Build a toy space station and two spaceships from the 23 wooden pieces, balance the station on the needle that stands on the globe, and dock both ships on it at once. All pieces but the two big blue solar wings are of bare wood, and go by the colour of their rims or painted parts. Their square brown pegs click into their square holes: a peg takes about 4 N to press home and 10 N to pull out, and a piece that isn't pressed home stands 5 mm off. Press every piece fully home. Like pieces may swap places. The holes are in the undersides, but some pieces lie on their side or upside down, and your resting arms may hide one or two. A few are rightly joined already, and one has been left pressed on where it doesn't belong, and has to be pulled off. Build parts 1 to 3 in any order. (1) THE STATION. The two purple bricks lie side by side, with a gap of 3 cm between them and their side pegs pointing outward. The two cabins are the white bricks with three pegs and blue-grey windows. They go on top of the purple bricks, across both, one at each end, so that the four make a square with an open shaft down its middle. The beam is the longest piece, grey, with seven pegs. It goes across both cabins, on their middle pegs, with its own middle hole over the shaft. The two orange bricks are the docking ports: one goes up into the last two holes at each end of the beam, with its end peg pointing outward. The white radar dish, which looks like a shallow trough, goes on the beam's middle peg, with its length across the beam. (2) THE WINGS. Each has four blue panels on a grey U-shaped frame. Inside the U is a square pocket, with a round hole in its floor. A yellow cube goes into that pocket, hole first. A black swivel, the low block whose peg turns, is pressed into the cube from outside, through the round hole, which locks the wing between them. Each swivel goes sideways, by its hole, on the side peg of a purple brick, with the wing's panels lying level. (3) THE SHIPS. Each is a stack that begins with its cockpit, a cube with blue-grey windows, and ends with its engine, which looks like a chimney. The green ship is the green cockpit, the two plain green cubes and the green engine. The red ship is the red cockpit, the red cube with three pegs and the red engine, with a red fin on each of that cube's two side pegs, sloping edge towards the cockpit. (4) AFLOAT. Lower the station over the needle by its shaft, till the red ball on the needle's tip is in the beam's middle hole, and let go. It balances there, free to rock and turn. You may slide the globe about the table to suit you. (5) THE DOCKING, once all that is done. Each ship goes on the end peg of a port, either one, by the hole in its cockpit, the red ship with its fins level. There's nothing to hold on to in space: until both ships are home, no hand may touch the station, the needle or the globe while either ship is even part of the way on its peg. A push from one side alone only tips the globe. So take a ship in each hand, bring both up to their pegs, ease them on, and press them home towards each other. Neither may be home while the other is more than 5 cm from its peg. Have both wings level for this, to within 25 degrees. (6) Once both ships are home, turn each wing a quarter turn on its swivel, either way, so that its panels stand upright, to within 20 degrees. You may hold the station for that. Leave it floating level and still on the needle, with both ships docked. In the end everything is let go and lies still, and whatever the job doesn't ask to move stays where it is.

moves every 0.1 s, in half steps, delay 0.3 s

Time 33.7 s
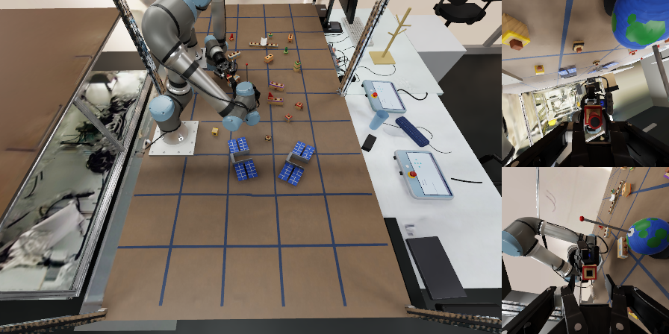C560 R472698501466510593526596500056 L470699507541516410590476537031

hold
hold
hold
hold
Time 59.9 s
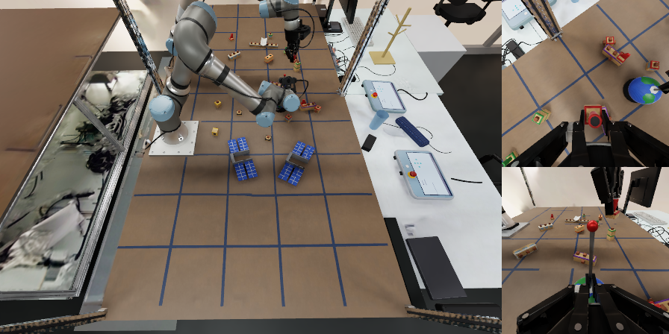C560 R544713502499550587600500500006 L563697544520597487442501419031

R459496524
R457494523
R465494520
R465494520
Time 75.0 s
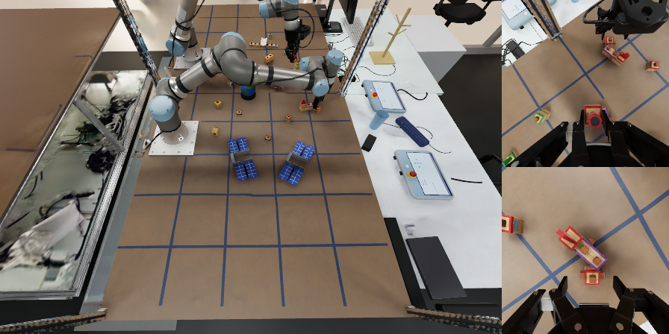C560 R600735491499600501559500581080 L563697544520597487442501419031

R501536503
R499534502
R500532500
R500526500
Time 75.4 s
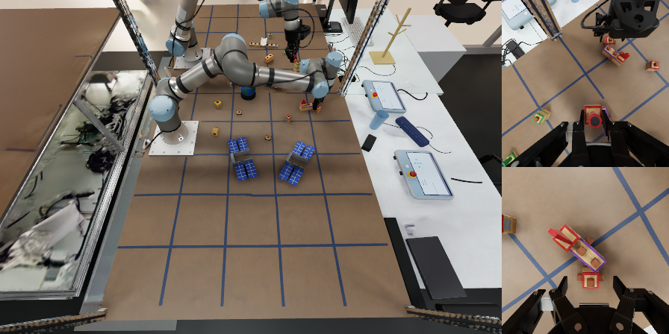C560 R600738491499600501559500581080 L563697544520597487442501419031

R500522500
R500518500
R500514500
R500510500498500499460
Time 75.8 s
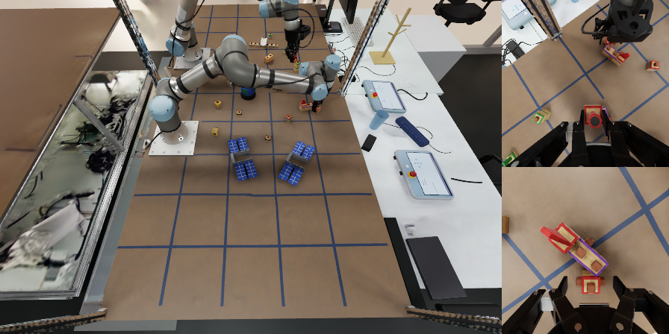C560 R600742491499600501559500581080 L563697544520597487442501419031

R500506500498500499460
R500504500498500499460
hold
R500502500500500500460
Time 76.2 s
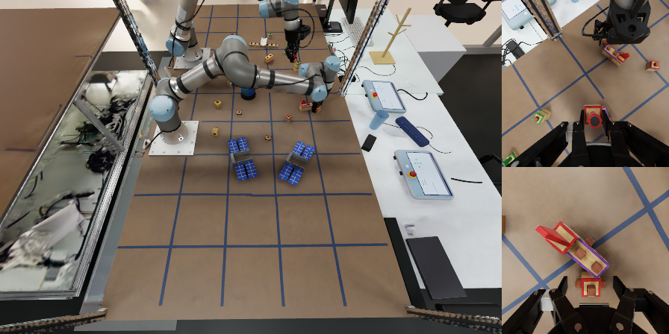C560 R600743491500600500559500581080 L563697544520597487442501419031

R500502500500500500460
R500500500502500501460
R500500500502500501460
R500500500502500501460
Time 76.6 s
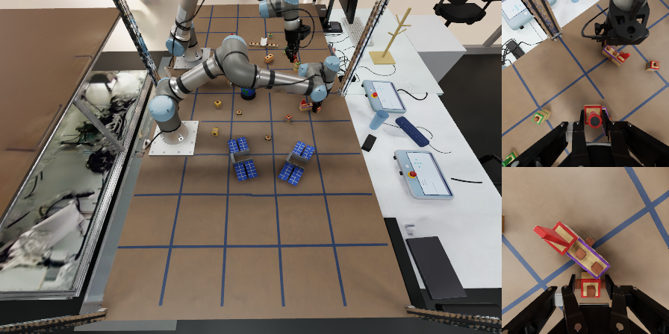C560 R600743491500600500559500581054 L563697544520597487442501419031

hold
hold
hold
hold
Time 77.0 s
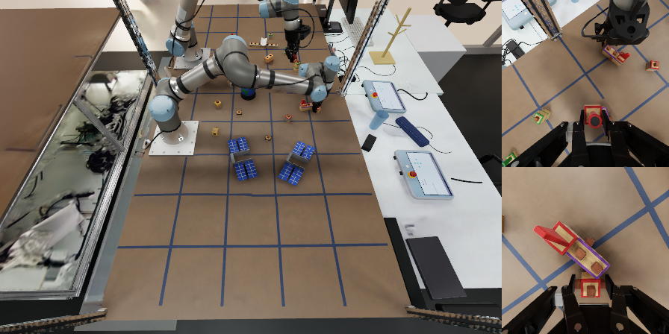C560 R600743491500600500559500581054 L563697544520597487442501419031

R500460500
R500420500
R500422500
R503428499
R503448499
R503468499
R503478499
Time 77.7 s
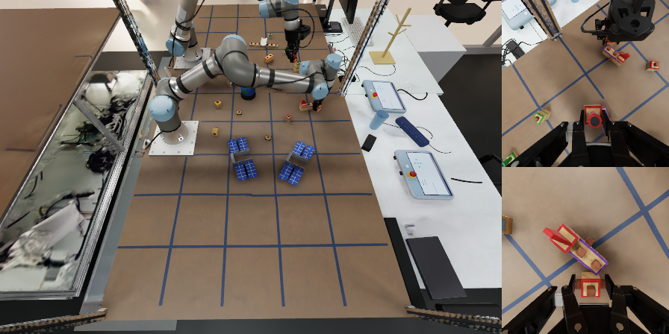C560 R600739492499600500559500581054 L563697544520597487442501419031

R502484501
R502492501
hold
hold
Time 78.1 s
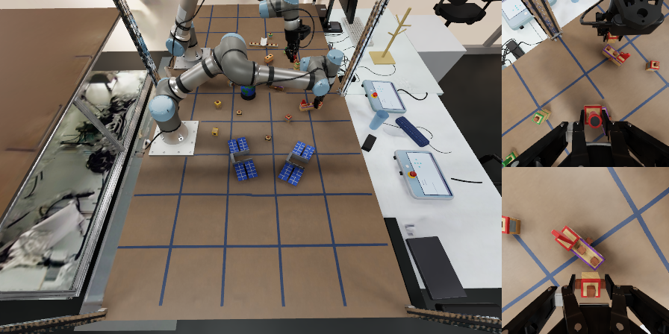C560 R600734492499600500559500581054 L563697544520597487442501419031

hold
R500504500
R500504500
R500504500
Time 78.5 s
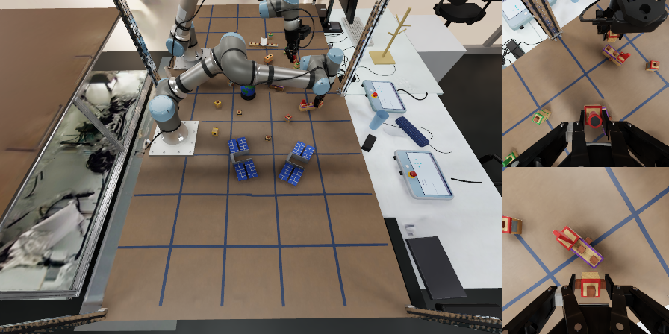C560 R600733492500600501559500581054 L563697544520597487442501419031

R498504499
R498504499
R498504499
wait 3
R495496496
R481482488500504500490
R459460473500508500490
R432432460499512497490
R401412446499514497490
R369402434499516497490
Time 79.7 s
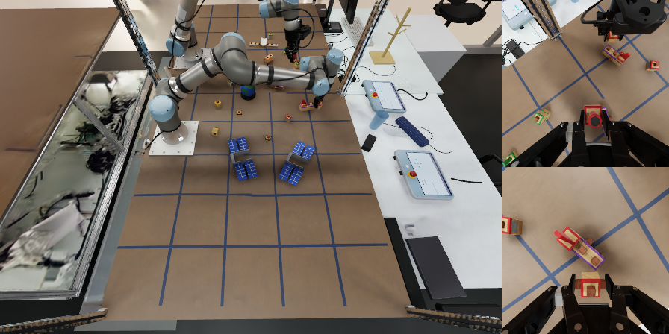C560 R599734491499600501559500581054 L563697544520597487442501419031

R343400429500518500490
R322404427500520500490
R314416432500520500490
R317430440501518498490
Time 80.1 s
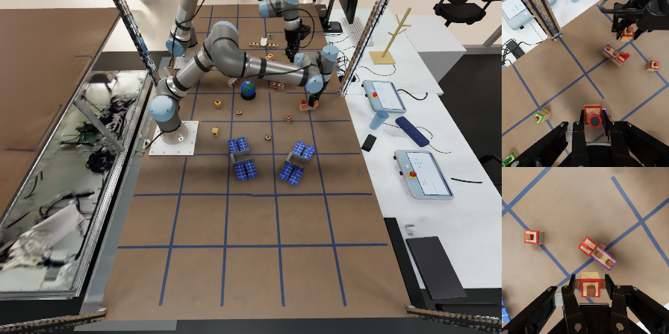C560 R589725485500600500564500577054 L563697544520597487442501419031

R337446453501516498490
R373462466501512498490
R416476478501508498490
R451486487
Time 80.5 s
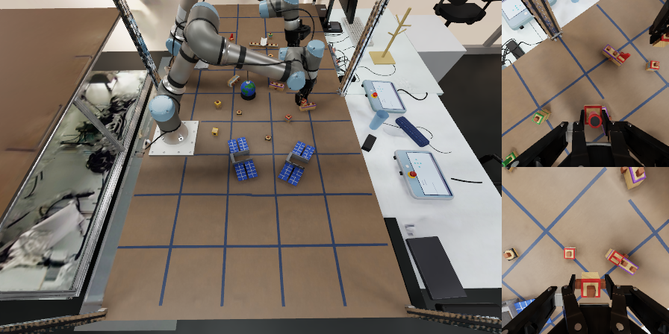C560 R567715477499600500570500572054 L563697544520597487442501419031

R475490493
R490494498
R496494498
R500496500
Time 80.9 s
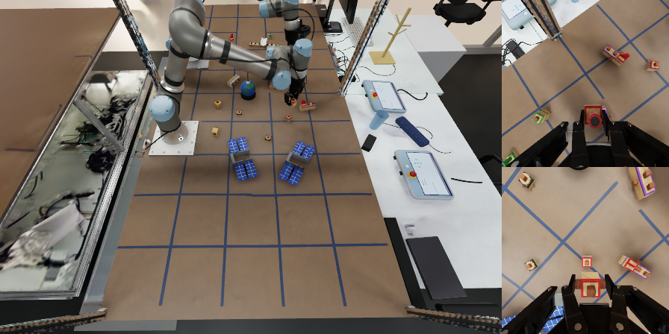C560 R555712473500600501572500569054 L563697544520597487442501419031

hold
hold
hold
hold
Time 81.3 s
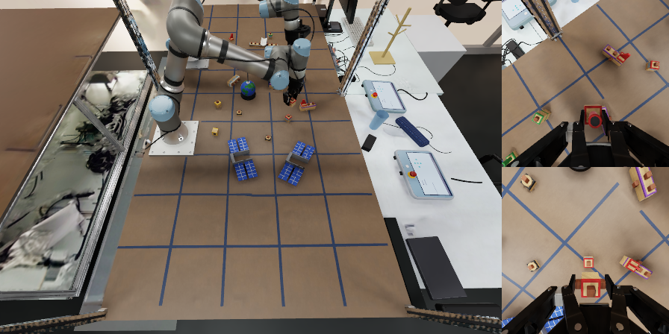C560 R554711473500600501573499569054 L563697544520597487442501419031

R504536502
R504604502
R500640500
R496628500
R496592500
R496556500
R496530500
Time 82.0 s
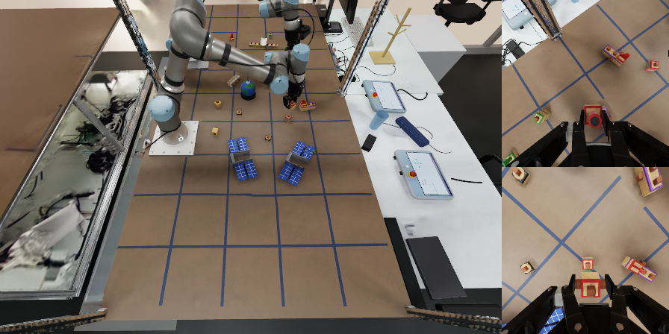C560 R555719473501600501573499569054 L563697544520597487442501419031

R496518500
R496512500
R497508501
R498504499
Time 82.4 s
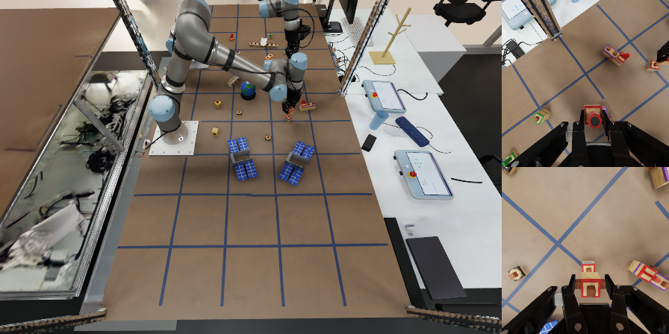C560 R555727473501600501573499569054 L563697544520597487442501419031

hold
hold
hold
hold
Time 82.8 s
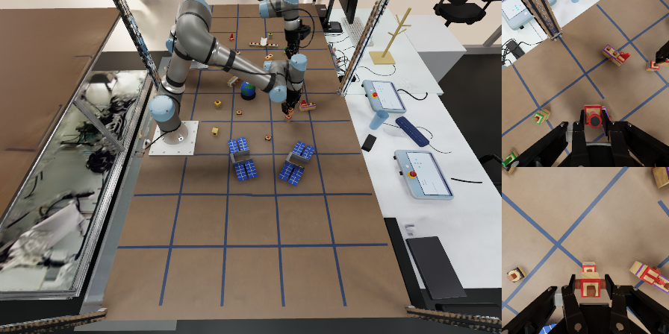C560 R554728473500600501573499569054 L563697544520597487442501419031

R500504500
R500510500
R499516502499498502490
R499520502
R499520502
R501518503
R501514503
R502512501
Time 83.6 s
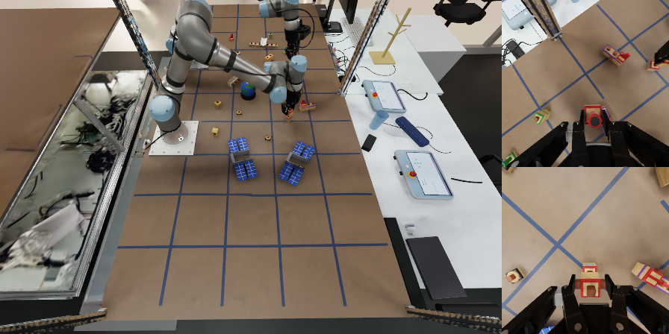C560 R554730473500600501572500569054 L563697544520597487442501419031

R500510500
R500508500
R500506500
R500504500
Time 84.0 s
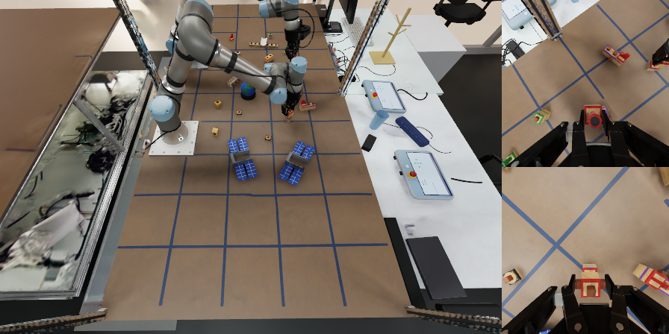C560 R554732473499600501572500569054 L563697544520597487442501419031

R500504500
R502504501
R502504501
hold
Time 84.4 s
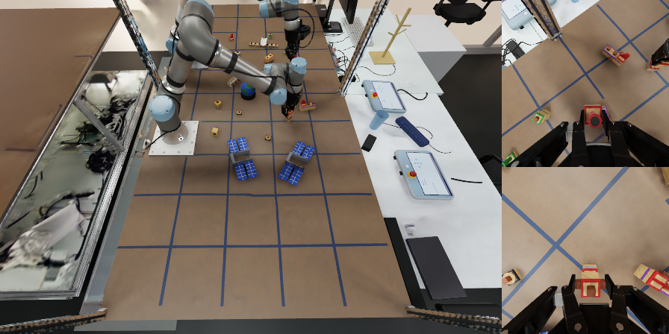C560 R554732473499600500572500569054 L563697544520597487442501419031

R499504502
R499504502
R497506501
R497506501
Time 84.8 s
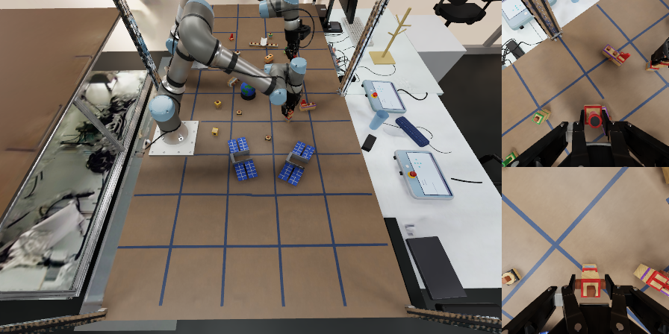C560 R554733473500600500572500569054 L563697544520597487442501419031

R497506501
R500500500
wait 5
R500492500
R500484500
